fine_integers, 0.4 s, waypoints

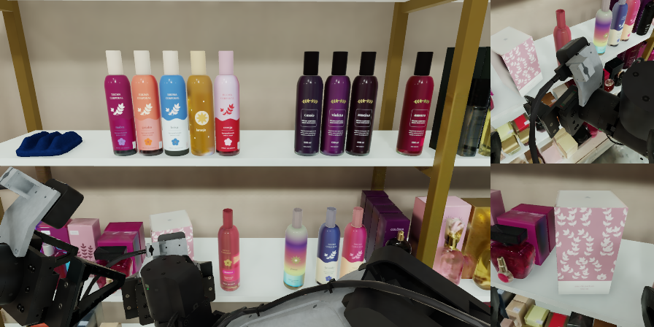R 373 128 127, 94 31 -14, 31 -95 1, 97. L 219 181 253, 75 -51 -43, -56 -83 0, 97. Camera -124 -7 498, 95 -1 -32, -1 -100 0
37264,12803,12658,-22056,-3654,-19167,9718,21855,18111,25268,23055,-7129,14640,9723

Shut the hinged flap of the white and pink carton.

done
